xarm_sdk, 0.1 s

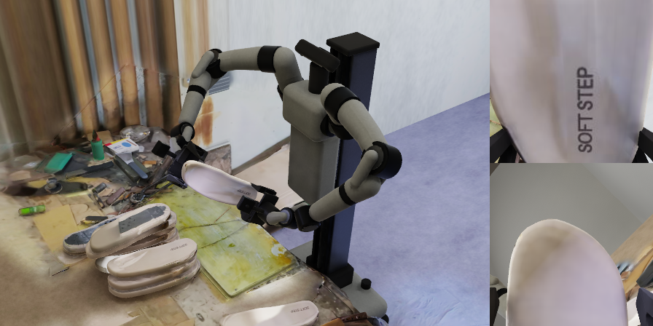R 482 13 289, 17 96 24, 68 7 -73, 89. L 314 41 155, 8 -100 -1, -60 -5 80, 73. Base. Camera 1058 1251 1250, -43 -70 -56, -85 52 0
right.set_servo_cartesian([482.1, 12.6, 289.0, -71.6, -39.9, -21.8])
right.set_gripper_position(837)
left.set_servo_cartesian([313.5, 41.3, 155.2, 90.5, -37.2, 4.4])
left.set_gripper_position(685)
base.move(0.0, 0.0, 0.0)

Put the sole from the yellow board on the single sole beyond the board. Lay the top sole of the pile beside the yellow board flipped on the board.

right.set_servo_cartesian([485.3, 16.8, 294.7, -70.9, -40.1, -22.6])
right.set_gripper_position(846)
left.set_servo_cartesian([313.5, 41.3, 155.2, 90.5, -37.2, 4.3])
left.set_gripper_position(301)
